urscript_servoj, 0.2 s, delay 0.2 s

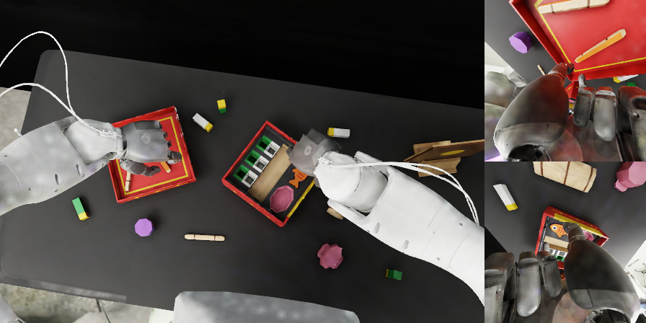R joints 89 -32 -19 89 -122 19 -2, 453 -75 104, 11 -25 -96, -77 -64 8, 53, tips -55 -63 199, -52 -127 199, -26 -77 96, -8 -80 90, 10 -87 79. L joints 110 -49 -62 81 -101 -27 29, 397 255 75, -9 -10 -99, 70 -71 0, 20, tips -45 81 192, -44 109 192, -25 79 99, -6 81 93, 14 87 84. Camera 257 46 1030, 19 3 -98, 18 -98 0
servoj([1.5618, -0.5618, -0.3344, 1.5454, -2.1269, 0.3313, -0.0388]) # right
rq_move(115) # right
set_thumb([-0.055, -0.063, 0.199]) # right
set_index([-0.052, -0.127, 0.199]) # right
set_middle([-0.026, -0.077, 0.096]) # right
set_ring([-0.008, -0.080, 0.090]) # right
set_little([0.010, -0.087, 0.079]) # right
servoj([1.9270, -0.8511, -1.0867, 1.4101, -1.7563, -0.4755, 0.4985]) # left
rq_move(201) # left
set_thumb([-0.045, 0.081, 0.192]) # left
set_index([-0.044, 0.109, 0.192]) # left
set_middle([-0.025, 0.079, 0.099]) # left
set_ring([-0.006, 0.081, 0.093]) # left
set_little([0.014, 0.087, 0.084]) # left

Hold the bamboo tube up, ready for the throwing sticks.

servoj([1.7377, -0.6507, -0.6284, 1.5430, -2.2463, -0.0757, 0.1355]) # right
rq_move(109) # right
set_thumb([-0.055, -0.064, 0.199]) # right
set_index([-0.052, -0.126, 0.199]) # right
rq_move(197) # left
set_index([-0.044, 0.108, 0.192]) # left
